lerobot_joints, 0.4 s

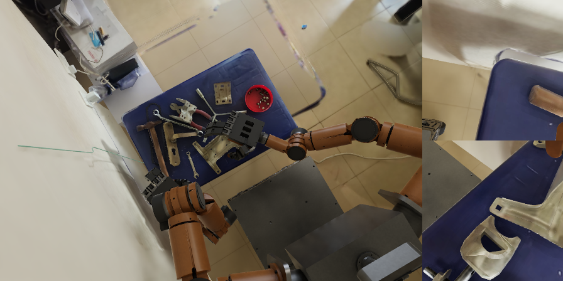R joints 156 -106 -19 29 -33 -44 -28, 451 156 68, -23 45 -86, -97 -5 24, 116, tips -94 -58 161, -153 -180 145, -129 -202 140, -37 -90 43, -19 -109 34. L joints -160 -83 -109 -102 144 -126 2, 441 465 85, 17 5 -98, 59 80 14, 76, tips -94 68 154, -121 147 153, -97 166 151, -37 91 42, -18 109 35. Camera 376 268 1474, 9 -5 -99, -49 -87 0
{"right_j1.pos": 156.4, "right_j2.pos": -106.3, "right_j3.pos": -19.2, "right_j4.pos": 29.4, "right_j5.pos": -33.3, "right_j6.pos": -43.8, "right_j7.pos": -28.3, "right_grip.pos": 78, "right_thumb_x.pos": -93.7, "right_thumb_y.pos": -58.2, "right_thumb_z.pos": 160.7, "right_index_x.pos": -152.6, "right_index_y.pos": -180.4, "right_index_z.pos": 144.6, "right_middle_x.pos": -128.9, "right_middle_y.pos": -202.1, "right_middle_z.pos": 140.1, "right_ring_x.pos": -37.2, "right_ring_y.pos": -90.3, "right_ring_z.pos": 42.9, "right_little_x.pos": -19.0, "right_little_y.pos": -109.2, "right_little_z.pos": 34.4, "left_j1.pos": -159.6, "left_j2.pos": -83.4, "left_j3.pos": -109.0, "left_j4.pos": -101.9, "left_j5.pos": 144.1, "left_j6.pos": -125.8, "left_j7.pos": 1.7, "left_grip.pos": 50, "left_thumb_x.pos": -93.8, "left_thumb_y.pos": 68.4, "left_thumb_z.pos": 153.6, "left_index_x.pos": -120.8, "left_index_y.pos": 146.7, "left_index_z.pos": 152.7, "left_middle_x.pos": -96.6, "left_middle_y.pos": 165.9, "left_middle_z.pos": 150.7, "left_ring_x.pos": -37.0, "left_ring_y.pos": 90.6, "left_ring_z.pos": 42.4, "left_little_x.pos": -18.5, "left_little_y.pos": 109.1, "left_little_z.pos": 34.9}

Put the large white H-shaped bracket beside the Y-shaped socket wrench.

{"right_j1.pos": 157.9, "right_j2.pos": -102.6, "right_j3.pos": -14.6, "right_j4.pos": 37.6, "right_j5.pos": -32.2, "right_j6.pos": -45.9, "right_j7.pos": -34.7, "right_grip.pos": 80, "right_thumb_x.pos": -93.7, "right_thumb_y.pos": -57.2, "right_thumb_z.pos": 161.2, "right_index_x.pos": -157.2, "right_index_y.pos": -184.5, "right_index_z.pos": 141.3, "right_middle_x.pos": -133.3, "right_middle_y.pos": -206.4, "right_middle_z.pos": 136.9, "right_ring_x.pos": -37.6, "right_ring_y.pos": -90.6, "right_ring_z.pos": 42.4, "right_little_x.pos": -19.0, "right_little_y.pos": -109.2, "right_little_z.pos": 34.4, "left_j1.pos": -159.6, "left_j2.pos": -83.4, "left_j3.pos": -109.0, "left_j4.pos": -101.9, "left_j5.pos": 144.1, "left_j6.pos": -125.8, "left_j7.pos": 1.7, "left_grip.pos": 49, "left_thumb_x.pos": -93.7, "left_thumb_y.pos": 68.5, "left_thumb_z.pos": 153.6, "left_index_x.pos": -121.6, "left_index_y.pos": 147.5, "left_index_z.pos": 152.4, "left_middle_x.pos": -97.1, "left_middle_y.pos": 166.6, "left_middle_z.pos": 150.5, "left_ring_x.pos": -37.3, "left_ring_y.pos": 90.8, "left_ring_z.pos": 42.0, "left_little_x.pos": -18.8, "left_little_y.pos": 109.3, "left_little_z.pos": 34.1}
